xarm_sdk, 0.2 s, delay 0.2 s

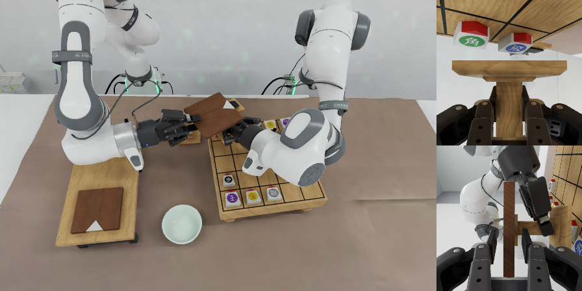R 534 -105 269, -29 96 2, -1 2 -100, 33. L 473 -12 201, -77 -52 -37, 56 -83 0, 27. Camera 1052 -54 873, -59 1 -81, 0 100 2
right.set_servo_cartesian([533.6, -104.8, 269.2, -88.8, 0.1, 16.9])
right.set_gripper_position(319)
left.set_servo_cartesian([473.4, -12.0, 201.3, -179.4, 68.2, 34.8])
left.set_gripper_position(261)

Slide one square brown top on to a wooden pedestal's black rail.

right.set_servo_cartesian([549.4, -132.7, 268.6, -88.8, 0.4, 17.0])
right.set_gripper_position(314)
left.set_servo_cartesian([473.5, -11.8, 200.5, -179.5, 68.2, 34.8])
left.set_gripper_position(4)
